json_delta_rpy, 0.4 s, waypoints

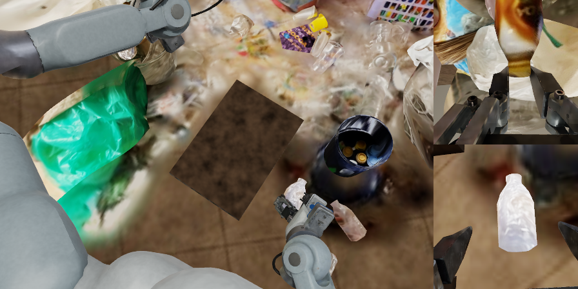R 353 -68 111, 49 12 -86, -3 -99 -16, 89. L 545 546 348, 29 65 -70, -93 37 -4, 20. Camera 113 52 1189, 25 14 -96, 48 -88 0

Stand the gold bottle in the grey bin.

{"right": {"position": {"x": -2.9, "y": 5.3, "z": -8.0}, "rotation": {"roll": -1.8, "pitch": 1.5, "yaw": 0.3}, "grip": 0.87}, "left": {"position": {"x": 8.6, "y": 9.3, "z": 0.0}, "rotation": {"roll": -0.2, "pitch": -1.1, "yaw": 1.6}, "grip": 0.00}}
